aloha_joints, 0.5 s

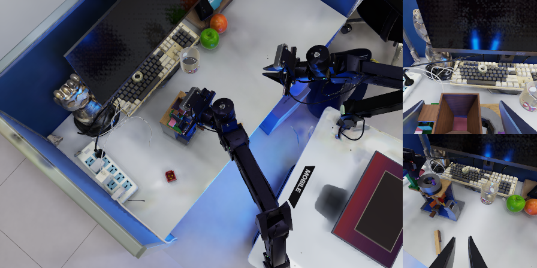R joints 17 58 57 -24 0 0, 340 -204 285, 84 26 -47, 29 -96 -2, 14. L joints -39 116 99 -5 -35 -11, 527 25 260, 94 -3 -33, -3 -100 -2, 84. Camera 269 337 1332, 14 -23 -96, -86 -50 0
[-0.682, 2.017, 1.727, -0.085, -0.602, -0.189, 0.95, 0.298, 1.015, 0.994, -0.427, -0.002, -0.001, 0.16]

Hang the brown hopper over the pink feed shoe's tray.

[-0.686, 2.017, 1.730, -0.062, -0.624, -0.188, 0.97, 0.298, 1.015, 0.994, -0.427, -0.002, -0.001, 0.16]
